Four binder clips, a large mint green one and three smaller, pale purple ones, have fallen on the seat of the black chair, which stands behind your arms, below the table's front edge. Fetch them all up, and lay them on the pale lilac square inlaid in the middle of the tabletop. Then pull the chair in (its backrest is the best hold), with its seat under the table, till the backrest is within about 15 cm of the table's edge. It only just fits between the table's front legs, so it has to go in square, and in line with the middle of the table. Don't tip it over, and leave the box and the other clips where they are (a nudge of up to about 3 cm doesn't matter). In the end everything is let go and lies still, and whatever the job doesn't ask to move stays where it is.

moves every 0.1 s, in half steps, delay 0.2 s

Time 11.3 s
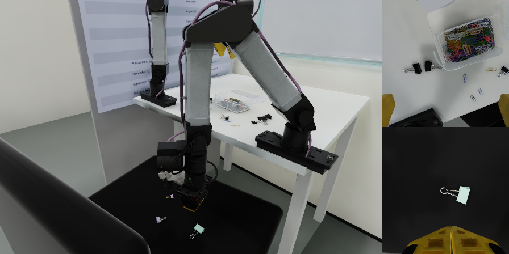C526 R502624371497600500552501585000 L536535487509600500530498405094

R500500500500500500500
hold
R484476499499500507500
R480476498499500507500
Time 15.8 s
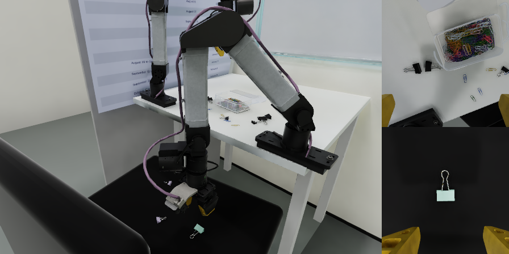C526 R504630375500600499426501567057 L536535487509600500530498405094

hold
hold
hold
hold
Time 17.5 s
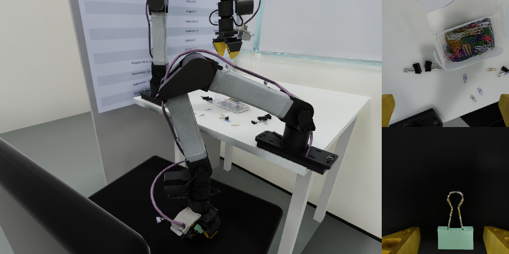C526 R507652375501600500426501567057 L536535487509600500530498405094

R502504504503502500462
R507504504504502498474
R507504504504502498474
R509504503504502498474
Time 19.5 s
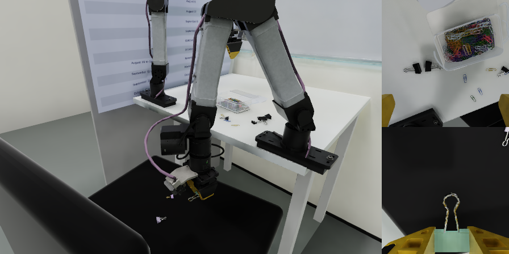C526 R507616375501600502444499583027 L536535487509600500530498405094

R494492500
R494494500
R497496500
R497500500
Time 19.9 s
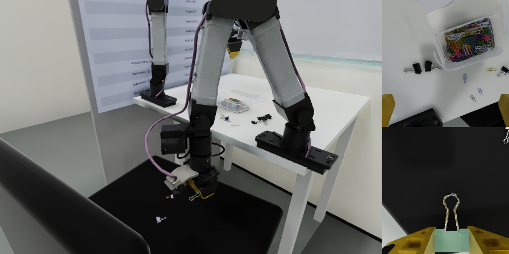C526 R507615375502600502444500583027 L536535487509600500530498405094

hold
hold
R503478511500512503490 L484508485500502503460
R510454521500524506490 L468516470500506503460
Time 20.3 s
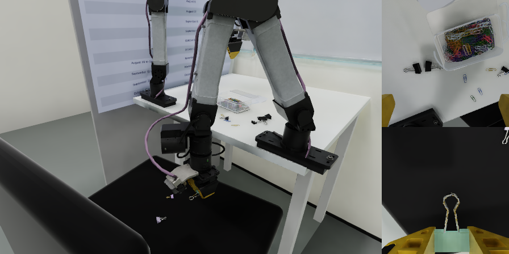C526 R507615375501600502444499583027 L536535487509600500530498405094

R518432533500536506490 L451526456502508504472
R524422539499542504490 L439532453503508503492
R523448531500532500490 L455522469
R533452529498532496490 L457524473501500501500
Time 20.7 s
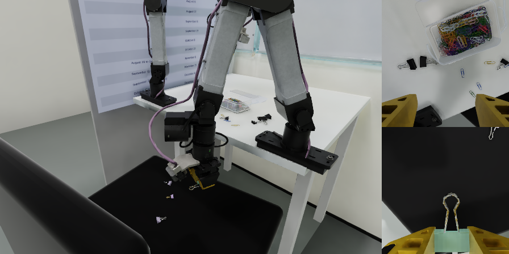C526 R507607378496600501454497589027 L532537482508600500525498403051

R540450530497536494490 L457526473503500503500
R537454527498534496490 L458528477
R535444530499536499490 L453528471504504504500
R538444530497538497490 L451530473503502503500
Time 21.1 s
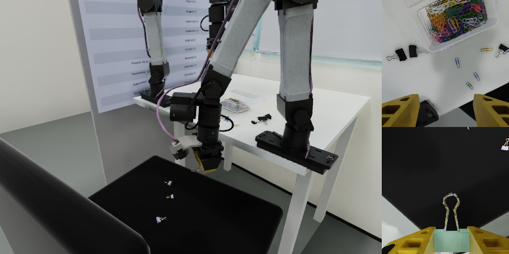C526 R510597384494600502470496595027 L525540475507600499521498402049

R539454529496536496490 L456528477503502503500
R540450530496538496490 L453530477503502503500
R545448531496540496490 L453532474503502503500
R537456525496534496490 L457530478
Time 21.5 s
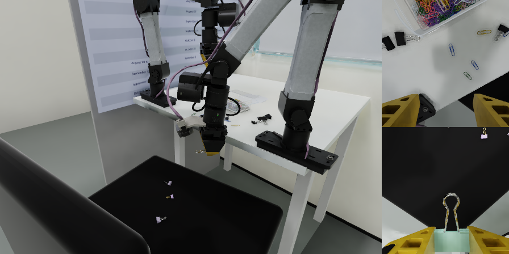C526 R513588389491600503489496599027 L518544469505600500516499401049

R536450529497538497490 L454532479503502503500
R538448533497542497490 L450536477500504503500
R528456529497536500490 L457530484
R528454532499538501490 L454532481500504503500
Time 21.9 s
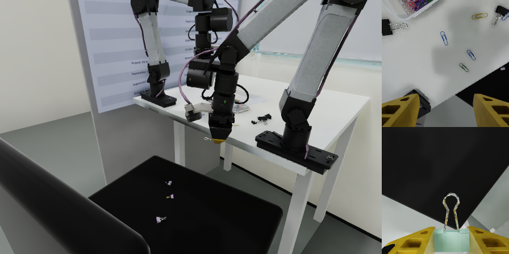C526 R520580394492600504508497600027 L511548464504600500511499401049

R533454535500542500490 L454536476499504504500
R541450544501550501490 L441546469499506504500
R541448547503554503490 L437546468497508506500
R539452549504554501490 L441546469496506504500
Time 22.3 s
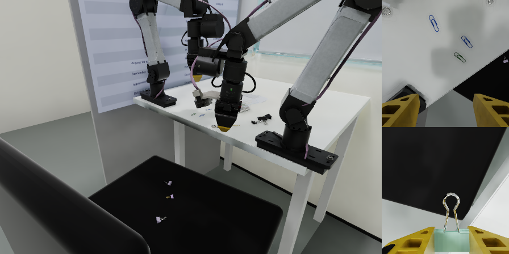C526 R526574400492599505530497595027 L504553460503600499505499400049

R539458549504554498490 L445546467496504504500
R534462554506552497490 L447548466496504504500
R531464560507554498490 L448550465497504503500
R526466569508554500490 L452554463497504503500
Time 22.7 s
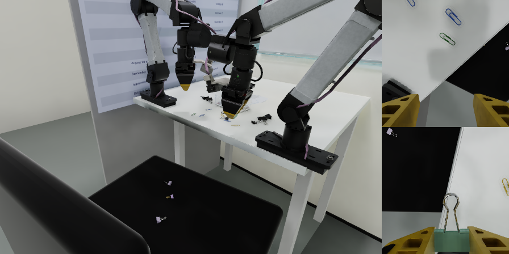C526 R532567407492599509556497583027 L494559454501600498497498400049

R523468574508554500490 L455558460499504504500
R520472580507554498490 L457564459502504504500
R521476586506554497490 L456566456503506503500
R521480591507554498490 L456570456503506500500
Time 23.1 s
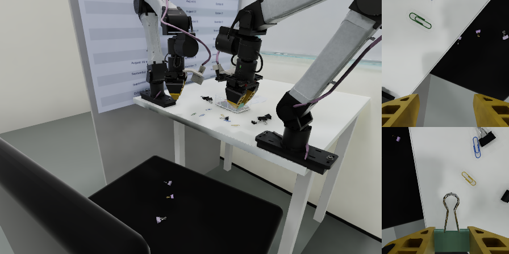C526 R538562416496599513577495563028 L486566447499600496489495401048

R522480596507552498490 L458574457503504500500
R513486570508538500490 L474558475
R515486575508536500490 L478560479503498497500
R518488580509538503490 L478564477503500497500
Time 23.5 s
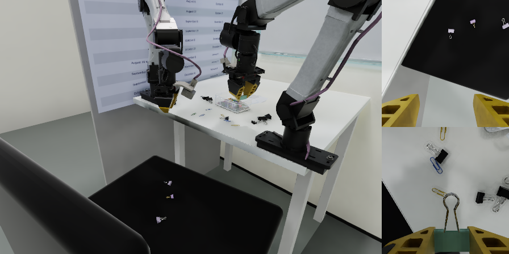C526 R542560428501599514592493539028 L479575438498600497482496402048

R516488579509534503490 L480560484
R519490584509536503490 L480566486506502497500
R522490587509538503490 L483568486504502496500
R519492584509536503490 L483564489507502496500
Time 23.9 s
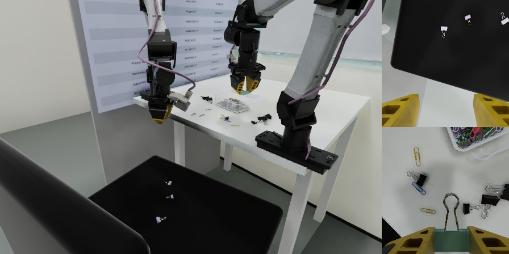C526 R545559437504599515597493521028 L475583433498600497479496402048

R526494588509536503490 L484570493507502496500
R528496590507536504490 L490568493506502494500
R531496590509536505490 L493564493506502494500
R533500593507536507490 L494568497506500494500
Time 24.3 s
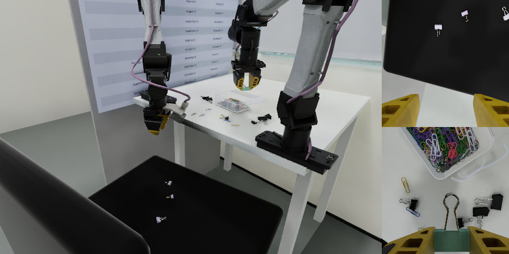C526 R549558448505599515600494503028 L471592429498600498476498403048

R535502591507536507490 L497570497504500496500
R532504591506536508490 L500566497503500494500
R535508591506536508490 L503568500504500496500
R535512591504536510490 L506568500
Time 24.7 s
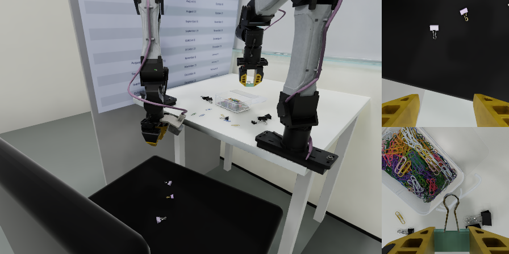C526 R556558460506599515599496484028 L469602427499600500474500403048

R535512588506536511490 L507566501
R538516588506538511490 L510566504
R536520587503538511490 L514564505
R535522585503536511490 L516562507
